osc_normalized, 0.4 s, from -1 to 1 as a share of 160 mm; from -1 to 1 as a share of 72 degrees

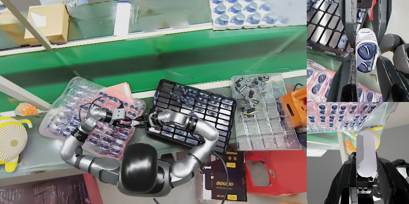R 220 59 234, -7 86 -51, -99 1 16, 23. L 219 86 228, -11 -82 -56, -99 2 16, 23. Camera 42 -28 1139, 30 1 -95, 3 -100 0

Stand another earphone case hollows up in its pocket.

[0.023, -0.118, 0.060, -0.003, -0.005, 0.002, -0.75, 0.030, 0.103, 0.044, 0.016, -0.013, -0.001, 0.76]
